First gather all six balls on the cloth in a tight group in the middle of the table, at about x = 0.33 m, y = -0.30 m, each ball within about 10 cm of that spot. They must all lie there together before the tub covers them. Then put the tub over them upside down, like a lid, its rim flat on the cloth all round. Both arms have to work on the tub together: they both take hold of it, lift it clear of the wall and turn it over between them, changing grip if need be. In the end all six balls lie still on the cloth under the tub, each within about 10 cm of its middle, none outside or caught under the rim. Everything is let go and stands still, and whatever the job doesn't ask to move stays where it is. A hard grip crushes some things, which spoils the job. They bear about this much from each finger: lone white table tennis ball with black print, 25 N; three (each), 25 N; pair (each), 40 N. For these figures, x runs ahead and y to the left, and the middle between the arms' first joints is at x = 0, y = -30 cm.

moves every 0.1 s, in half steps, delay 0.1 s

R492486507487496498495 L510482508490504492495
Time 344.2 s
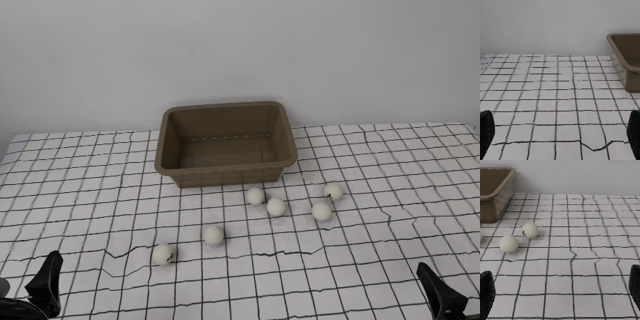C546 R572599298488534593599499513100 L424594296488525596599504512100

R483472515473492498495 L521464515482506483495
R467458541456486494492 L538440540471508471492
R453454566446480493492 L552426559464508463492
R438468591444480489492 L565430577461506463492
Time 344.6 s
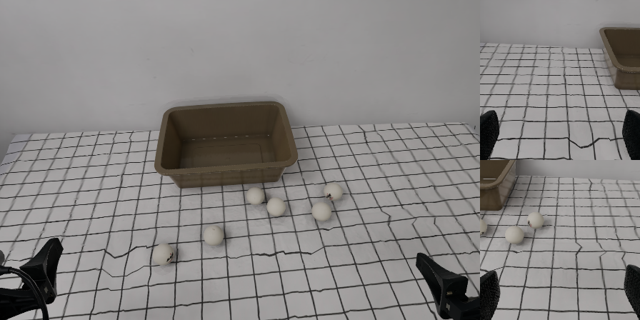C546 R569595302485551585598500518091 L428588300493537593600497509091

R432484604446480488492 L572438585462502464492
R430518608450484486492 L577458589465498472492
R430542605451484485492 L578472591466496479492
R428568593454486486492 L582490589467494485492
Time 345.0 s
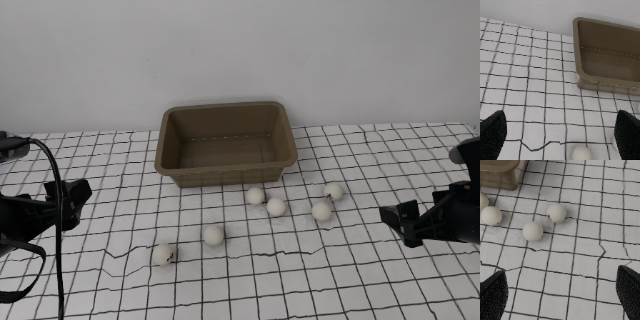C546 R558594319481576562596501529079 L440579314505557582597479509079

R430584585457486484492 L588504587468494486492
R431594572463486485492 L591518581470492490492
R436602564465488484492 L593526577473492493492
R449588547471490487492 L578528560479492496492
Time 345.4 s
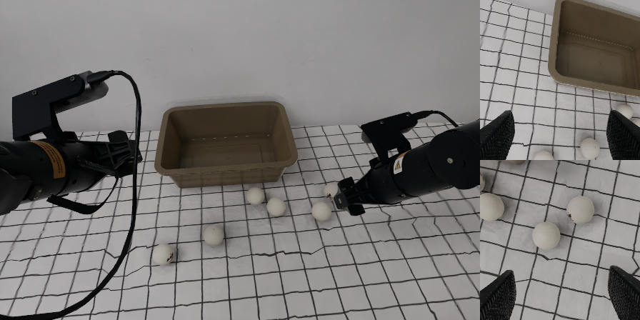C546 R547609333484590539593501537067 L455581328507571570595475516067

R463572532479492489492 L562524544485492498492
R479540515489496493492 L535514523490496499492
R490516506495498496492 L516504511496498500492
R497502502 L505498504498498501495
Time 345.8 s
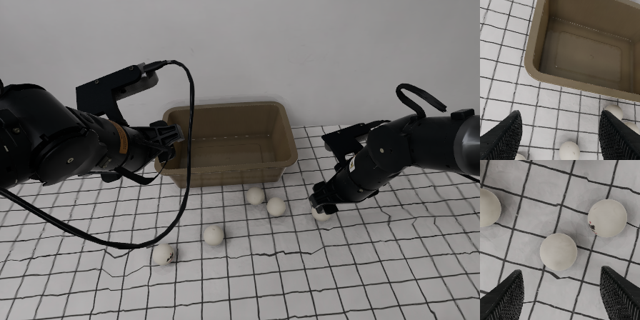C546 R541620337487595528592500540054 L464585335506577564595475521055

L505496501
L504496502
L504496502
L501496502
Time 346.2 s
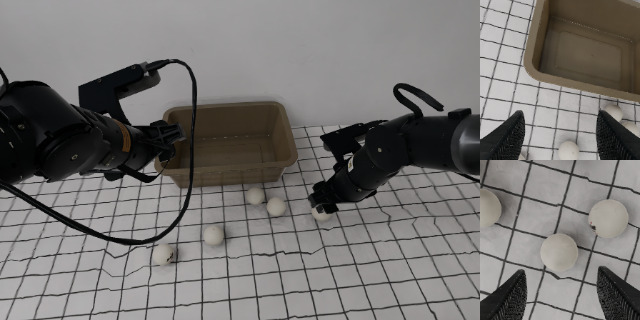C546 R541620338488595528592500540051 L465585335506577563594475522053

hold
hold
hold
hold
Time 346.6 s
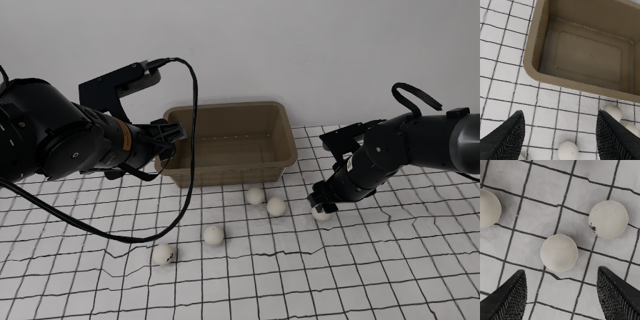C546 R541620338488595528592500540051 L465585335506577563594475522053

R498518504
R495536508
R492552514
R491558517
R492552514
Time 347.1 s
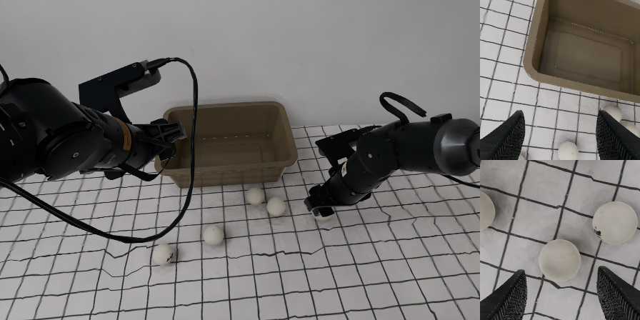C546 R540626339488596527592500540051 L465585335506577563594476522053

R495544510
R496534505
R498526504
R498516501
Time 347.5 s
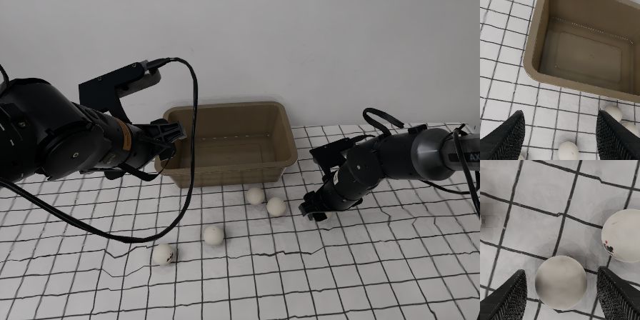C546 R539632341488596527592500540051 L465585335506577563594476522053

R502510499
R501506497
R501504497
R501504497
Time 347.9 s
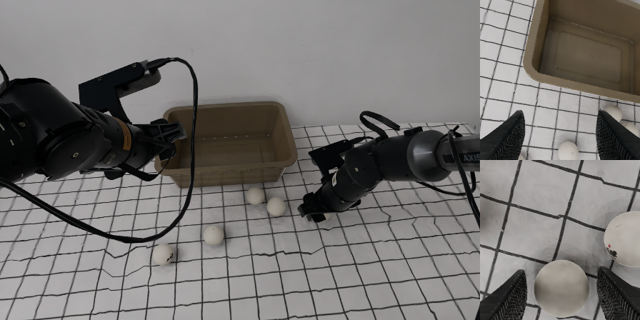C546 R539634342488595527592500540051 L465585335506577563594476522053

R501504497
R501504497
R501504497
hold
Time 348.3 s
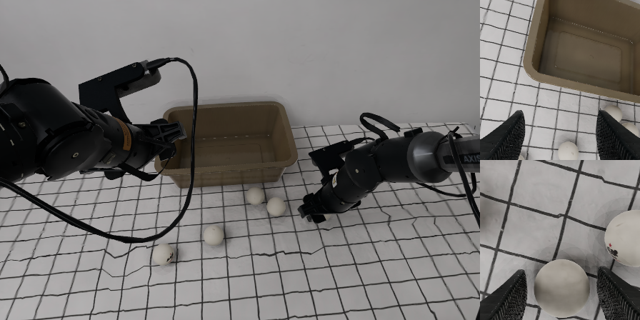C546 R539634341488595528592500540051 L465585335506577563594476522053

hold
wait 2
R500500500500500500495
R500500500500500500495
R500500500500500500492
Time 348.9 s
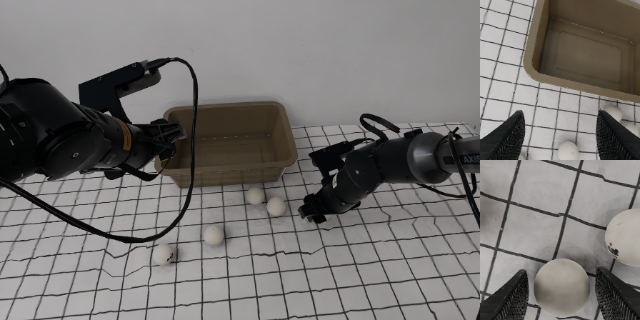C546 R539634341488595528592500540048 L465585335506577563594476522053

R500500500500500500492
R500500500500500500492
R500500500500500500493
R502500499500500500495
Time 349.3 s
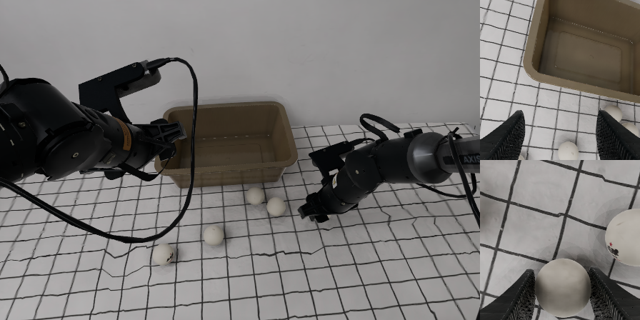C546 R539634341488595528592500540038 L465585335506577563594476522053

hold
R500476500
R501454502500500500506
R479422492500494500500
R456398485501488502500
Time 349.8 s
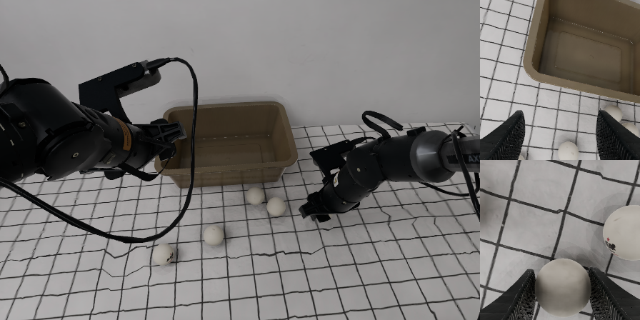C546 R539632340489596527591500540038 L465585335506577563594476522053

R419414467501476502500
R395442449501466502500
R383472435499462503500
R382484429499460503500
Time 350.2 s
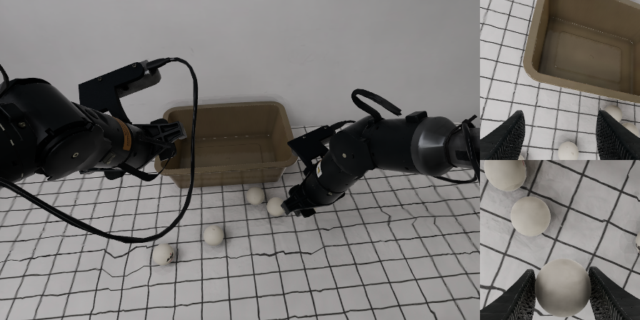C546 R526621335485596525585499553038 L465585335506577563594476522052

R393510431501464502500
R402534435501466502500
R436560459501480502500
R471572483501490502500
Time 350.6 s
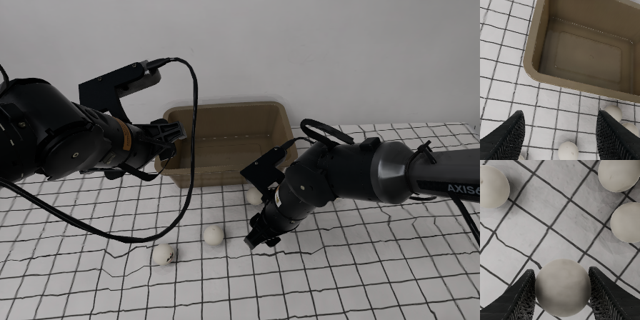C546 R509624323479595521572500570038 L465585335506577563594476522052

R493560497
R501542502
R500518504
R499504505
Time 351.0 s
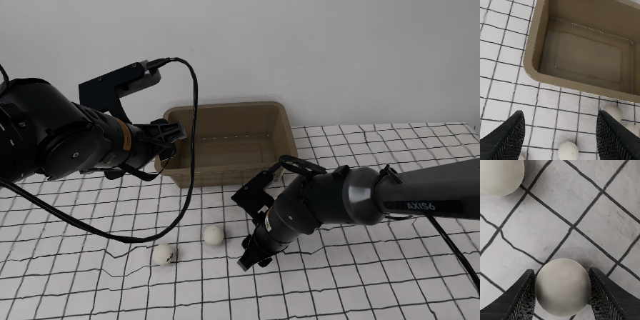C546 R506633321479596520569500572038 L465585335506577563594476522052

R499500505
hold
hold
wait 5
R500488504500502500514
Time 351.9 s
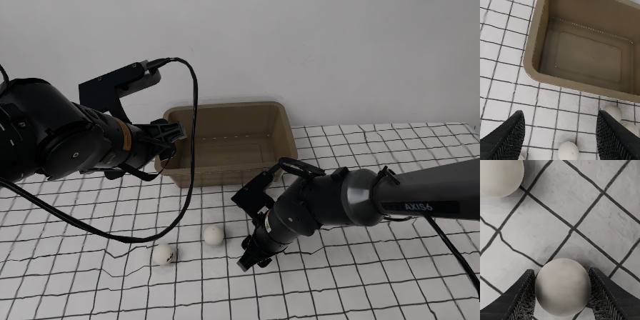C546 R506634321478595521569500572038 L465585335506577563594476522052

R500476504500502500514
R503432505500502500507
R507390508
R539392533501504506500
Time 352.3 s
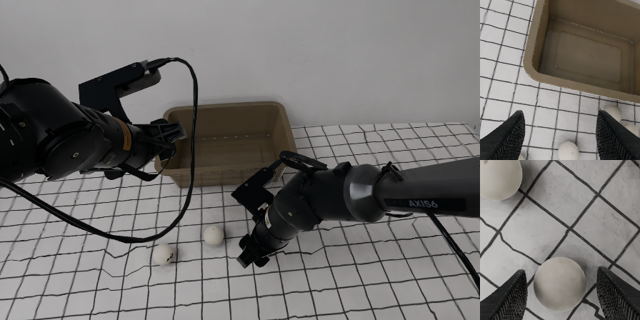C546 R507630322479596521570500571051 L465585335506577563594476522052

R569418556500508512500
R598462569501512513500 L526514501496502500500
R607488573504514514500 L550528502490502499500
R612502565509514511500 L582546500486500499500
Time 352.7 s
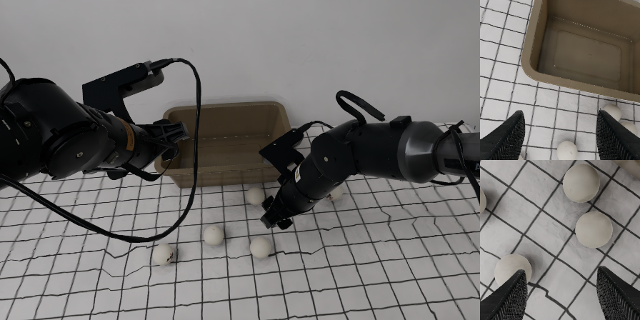C546 R518619332475594523574503567051 L467586336506578562595476521052

R614506564513514511500 L599560498482498501500
R616504561516516507500 L606570506481494504500
R620502556518518506500 L604574514483490506500
R599500540515516502500 L595580526487488506500
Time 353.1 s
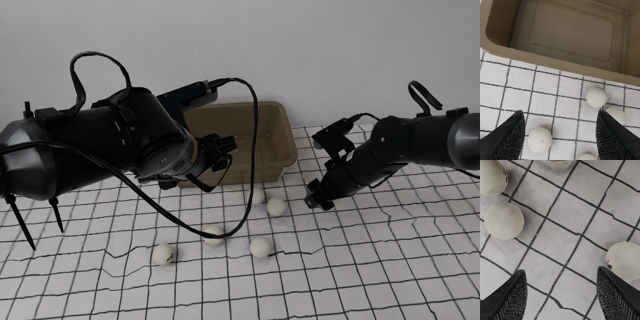C546 R536621342473592530580504560051 L481594336505583555595479523052

R575496527514512501500 L588586533489484504500
R538492512510506501500 L578594537490482506500
R514490503 L573598535490482506500
R502490499 L555582525494486506500
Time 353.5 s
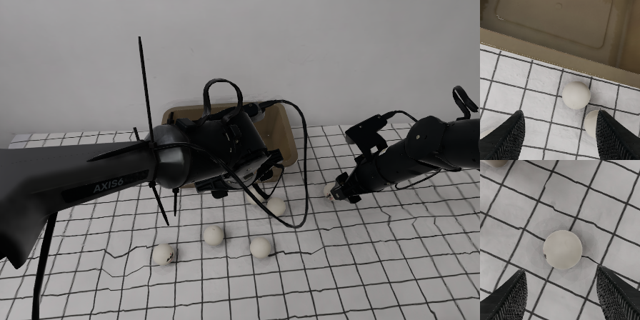C546 R550622348476589538584500554051 L499611342498588548593485532052

R498490497 L538564517496488505500
R498490497 L519534507498492504500
R498490497 L507512503
R499492498
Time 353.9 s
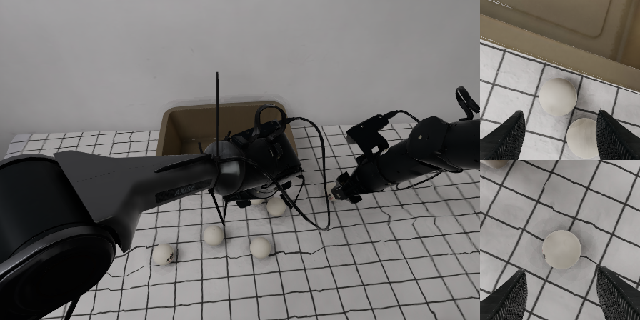C546 R551622348476589539584500554051 L506622346493589546592488537052

R499494498 L499496498
hold
L498500497
hold
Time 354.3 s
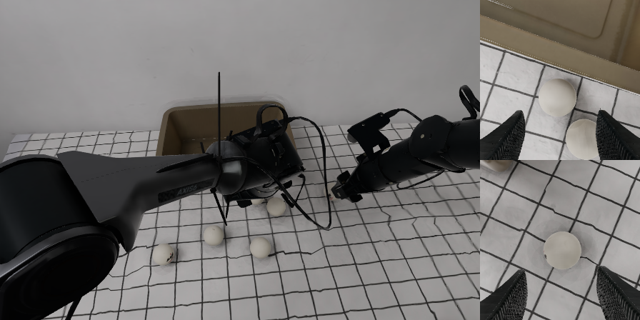C546 R550621348475588540584500554051 L506622346493589546592488538052

hold
hold
hold
R496518509 L496516505
R491534517 L495534510
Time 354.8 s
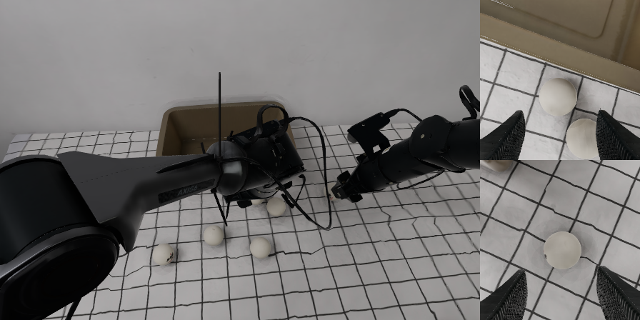C546 R550621348475588540584500554051 L506622345493589546592488538052

R488548526 L494550518
R484554531 L495560522
R482546532 L491554524
R483538529 L491546524
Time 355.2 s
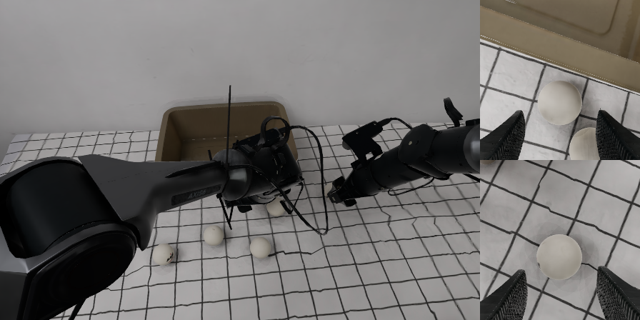C546 R550629350475589538585501553051 L506629347492589545592489538052

R484528524 L494532520
R485520518 L496524516
R489512513 L498514513
R490506511 L501506509
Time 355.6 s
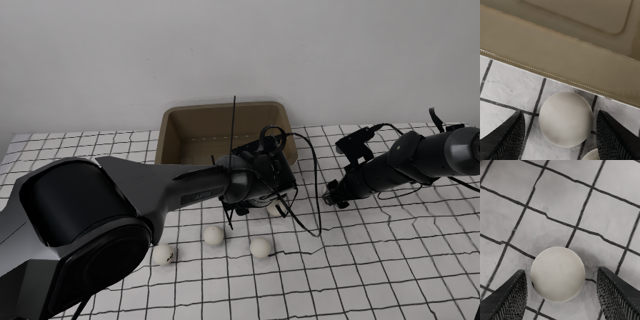C546 R549633353475589539585501552051 L505634349491589545592490538052

R492502510 L501502509
R492502510 L501500509
R492500510 L501500509
R491500508 L501500509
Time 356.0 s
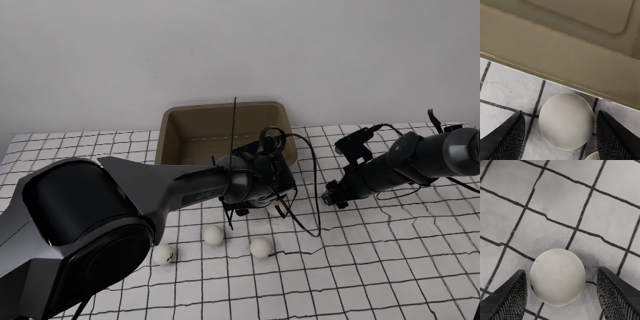C546 R548634353475589539585501553051 L505635349491589545592490538052

R493502504 L501500506
R497502502 L500500504
hold
hold
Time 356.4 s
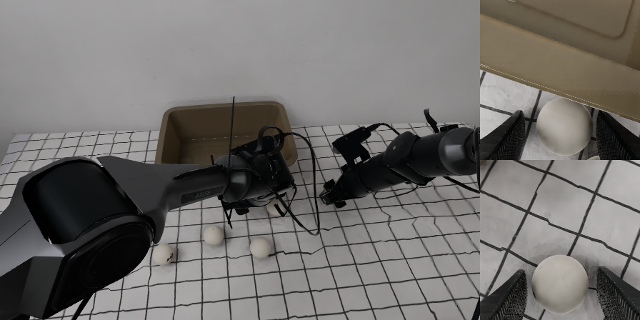C546 R548634354475589539585500553051 L505635350492589545592489538052

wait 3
R500500500497500499495 L502500499500500500495
R500500500497500499495 L500500500500500500495
R499500498498500501492 L500500500500500500492
R499502494498498501492 L500500500500500500492
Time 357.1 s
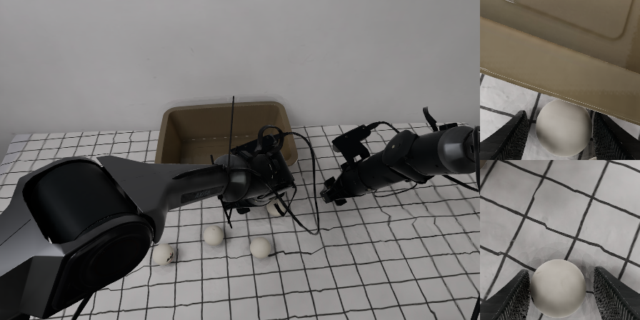C546 R548634355476588540585500553045 L505635350492589545592489538047

R499502494497498499492 L500500500500500500492
R499504494497500499493 L500500500500500500492
R501502495498500501495 L500500500500500500494
R500502496
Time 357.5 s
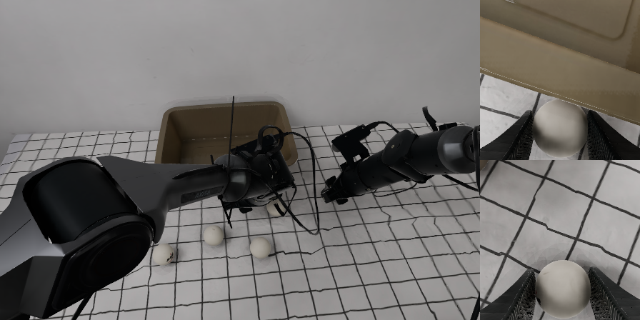C546 R548634355475588540585500553038 L505635350492589545592489538038

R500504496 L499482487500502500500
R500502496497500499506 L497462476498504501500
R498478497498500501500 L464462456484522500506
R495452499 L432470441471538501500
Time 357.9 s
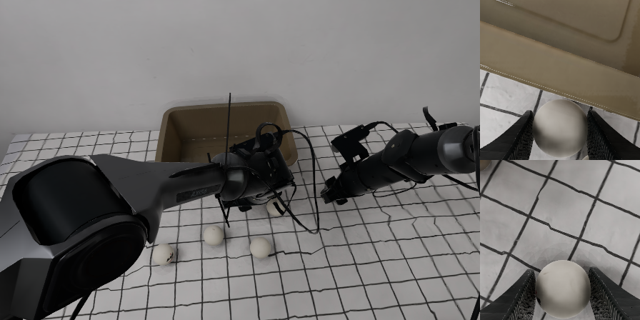C546 R547634354475589539584500554038 L504632349493589545592489536038

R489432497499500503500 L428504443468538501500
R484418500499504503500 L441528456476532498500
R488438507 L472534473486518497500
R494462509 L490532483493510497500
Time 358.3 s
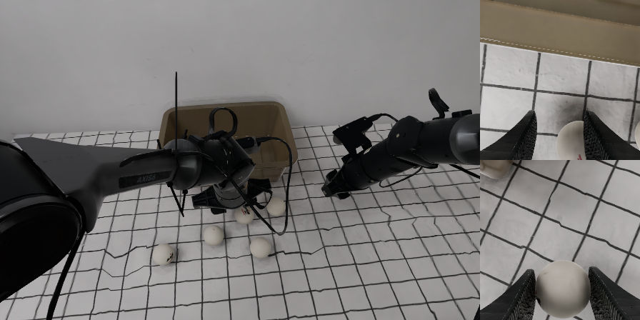C546 R546626352474590536585503553038 L493632342500595532598494520034

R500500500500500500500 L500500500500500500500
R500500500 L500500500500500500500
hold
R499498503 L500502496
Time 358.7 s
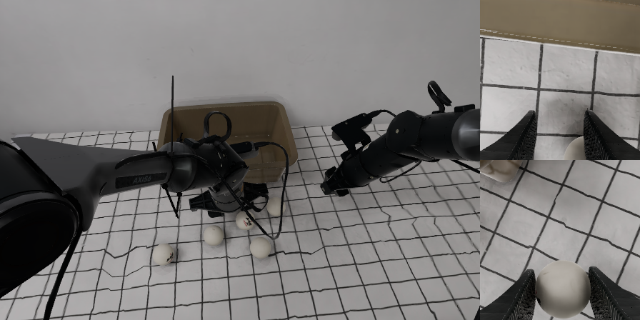C546 R545625351474590535585504553038 L493633342501595532598493518034

R500498504 L500502496
R500496504 L500504496
R500496504 L500504496
R500496504 L500502496
R500496504 L500502496
R499498503 L500502496
R501498502 L498490497498500501517
R501498502 L499478498498500501517
R476496487492510502500 L485436490498506501509
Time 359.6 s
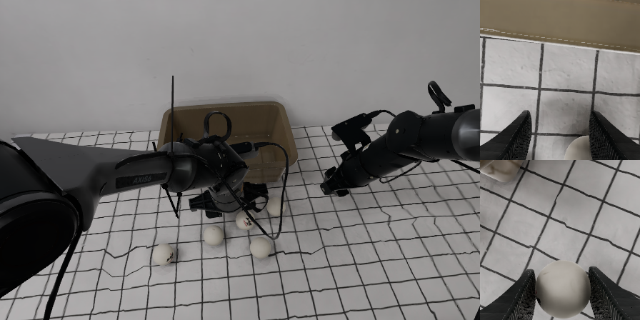C546 R545625351474590534585504553038 L492633341501595531598494517046

R450496472484518505500 L475396485500512500500
R417492445474536504500 L439404462498530501500
R400486427469548503500 L407436439495544503500
R402480424474562499500 L387478417495552508500
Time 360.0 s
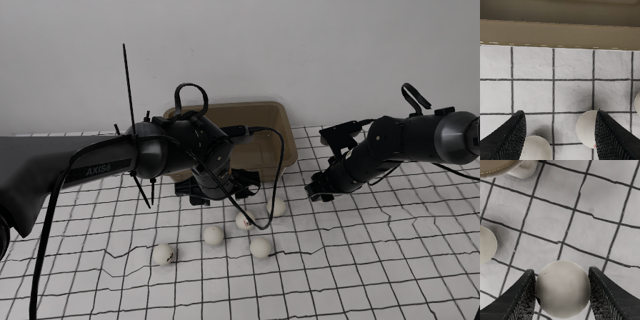C546 R536625345476593528591510541038 L486619338503595531600495507051

R414476428481570495500 L389500408497554507500
R431488444494574494500 L398508405503554505500
R441502456506574494500 L404512406508552505500
R466536479510550497500 L426512423511542503500
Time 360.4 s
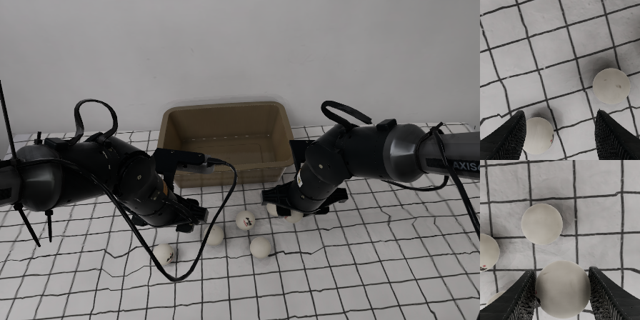C546 R522623334487596524599511509038 L469619324507596526598498481051

R487564494505528497500 L446510442510532501500
R501564502502510496500 L475504471508516498500
R504552500 L491500489505506497500
R503528501
